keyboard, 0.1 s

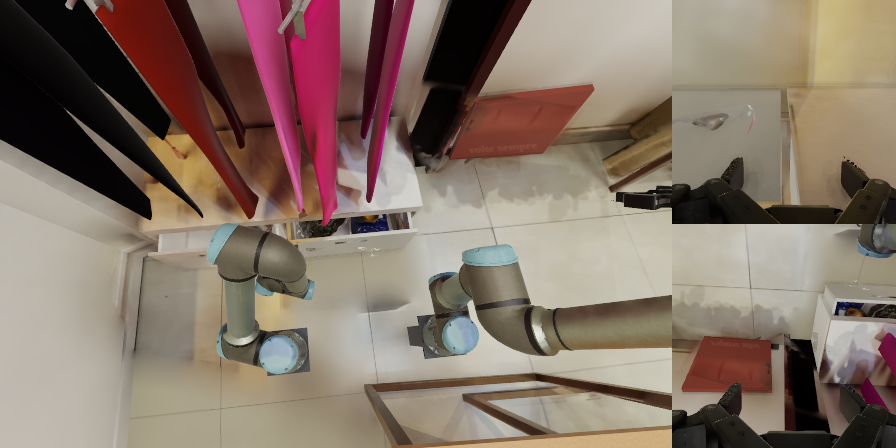R 660 661 294, -4 88 48, -99 2 -14, 88. L -244 1458 378, -3 94 33, -100 0 -8, 88. Camera 1764, 0 95 32, 100 0 0

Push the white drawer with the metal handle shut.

L> f1 w4 i1
